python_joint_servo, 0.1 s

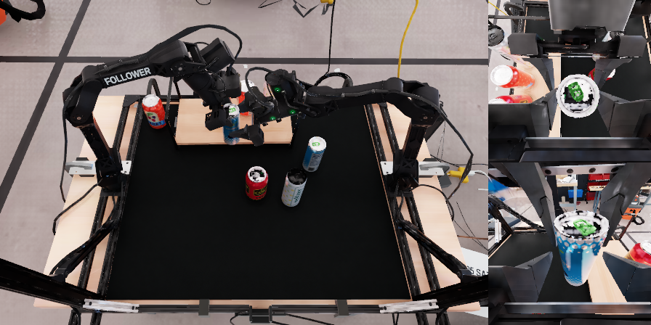R joints -15 104 75 3 -14 -6, 99 72 211, 0 91 -42, 100 0 -1, 79. L joints 19 94 96 -64 10 17, 100 77 243, -2 -49 -87, -100 1 2, 53. Camera -482 38 963, 51 0 -86, 0 -100 0
right.servo_j([-0.253, 1.811, 1.306, 0.054, -0.237, -0.099])
right.gripper.move(0.079)
left.servo_j([0.337, 1.649, 1.674, -1.116, 0.182, 0.296])
left.gripper.move(0.053)

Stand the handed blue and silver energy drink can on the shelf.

right.servo_j([-0.270, 1.715, 1.177, 0.078, -0.251, -0.108])
right.gripper.move(0.080)
left.servo_j([0.341, 1.657, 1.743, -1.169, 0.185, 0.300])
left.gripper.move(0.038)
